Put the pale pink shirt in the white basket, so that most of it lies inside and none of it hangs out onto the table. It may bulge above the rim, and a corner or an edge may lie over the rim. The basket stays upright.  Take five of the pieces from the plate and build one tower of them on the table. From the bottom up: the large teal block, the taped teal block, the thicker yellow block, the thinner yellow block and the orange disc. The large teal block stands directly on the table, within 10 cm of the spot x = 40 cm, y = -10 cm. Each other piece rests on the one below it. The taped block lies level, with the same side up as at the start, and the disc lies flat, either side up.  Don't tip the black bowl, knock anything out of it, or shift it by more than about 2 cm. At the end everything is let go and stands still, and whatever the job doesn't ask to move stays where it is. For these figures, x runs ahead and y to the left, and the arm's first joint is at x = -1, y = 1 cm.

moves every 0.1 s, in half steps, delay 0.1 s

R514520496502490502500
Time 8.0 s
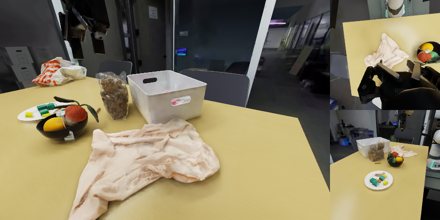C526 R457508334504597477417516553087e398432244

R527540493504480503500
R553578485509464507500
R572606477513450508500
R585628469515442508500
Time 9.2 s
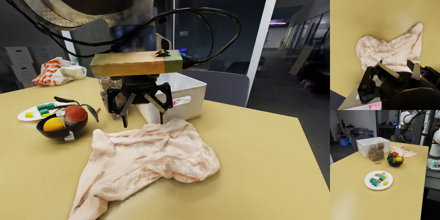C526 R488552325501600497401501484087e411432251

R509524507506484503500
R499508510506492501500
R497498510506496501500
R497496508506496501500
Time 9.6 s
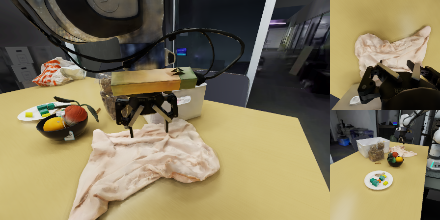C526 R490556325501600497402500478087e414432255

R497498506506498501500
R499498504
R498498502
R496498501
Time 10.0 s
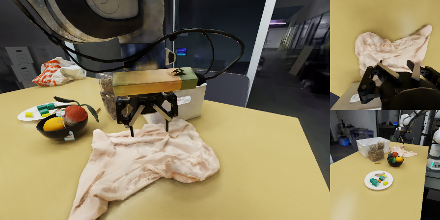C526 R490556326500600499403500477087e414432255

R496498501
R496498499
R496498499
R496500499
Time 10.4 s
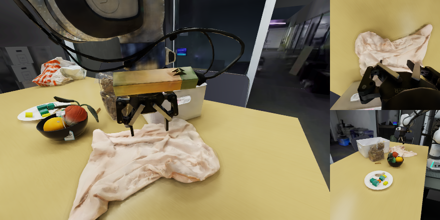C526 R490555326500600500403500477087e414432254

R496500497
R498502498
hold
hold
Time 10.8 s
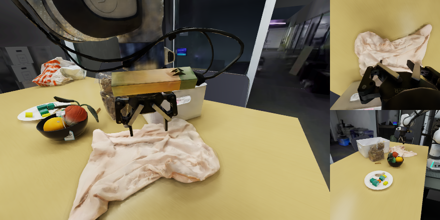C526 R489555326500600500403500477087e414432254

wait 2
R504526499
R504550499500498500500
R506578499
R508598499
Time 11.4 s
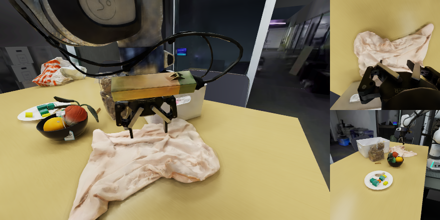C526 R489559326500600501403501477087e415432256

R508602501
R510600503
R510586503
R510572503
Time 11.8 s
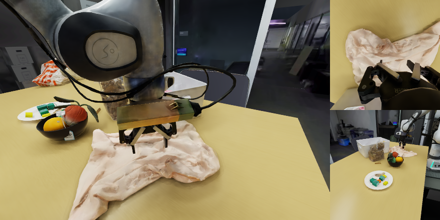C526 R489571325500600501403500477087e419433263

R508560503
R508554503
R506538503498496500460
R504530499496496501460
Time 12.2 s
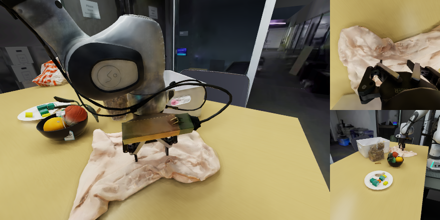C526 R490578326500600502403501477087e423434270

R504528498494498501460
R503530494494498501460
R505530493494498501460
R505530491494498501460
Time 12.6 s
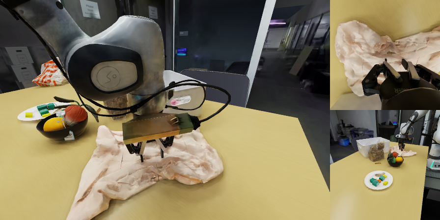C526 R490578327500600503403501476048e423434270

R505530491494498501460
R505530491494498501461
R503532490492498501471
R502534488492498503478
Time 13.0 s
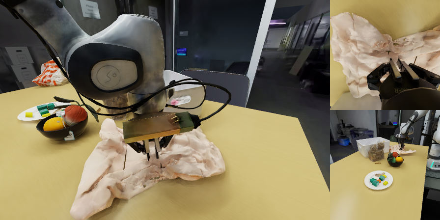C526 R490578327501600503403502476022e422434270

R500534488492498503479
R500534488492498503479
R500534488492498503490
R500534488492498503490
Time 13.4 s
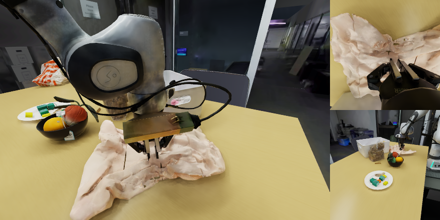C526 R490578327501600503403502476021e423434270

R500534488492498503490
R500534488492498503490
R500534488492498503490
R500534488492498503490
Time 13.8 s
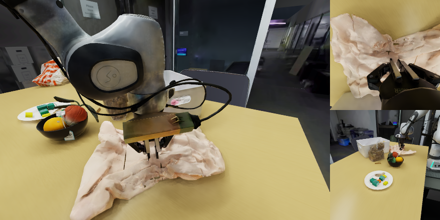C526 R490578327501600503403502477021e423434270

R500534488492498503490
R500534488492498503490
R500534488492498503490
R500534488492498503490
